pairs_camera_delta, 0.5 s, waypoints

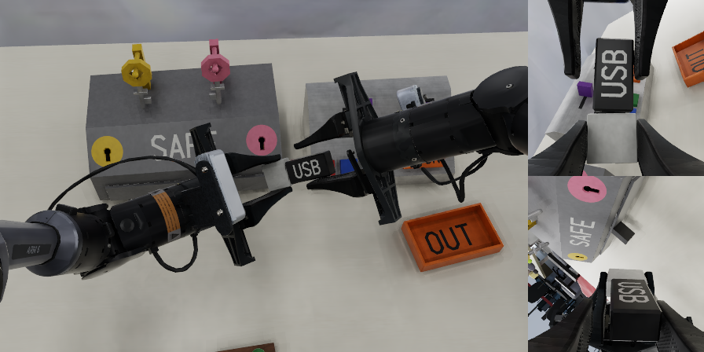R 57 -15 674, -78 21 60, 31 95 7, 40. L 12 1 702, 84 -30 46, 31 95 6, 32. Camera 729, 0 -55 -84

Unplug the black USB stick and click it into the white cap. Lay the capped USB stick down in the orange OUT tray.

R: position x=+3 y=+0 z=-2 rotation rx=-0.6 ry=+0.4 rz=+0.3 grip=+2 | L: position x=-2 y=-2 z=+0 rotation rx=+0.2 ry=+0.0 rz=+0.0 grip=-32
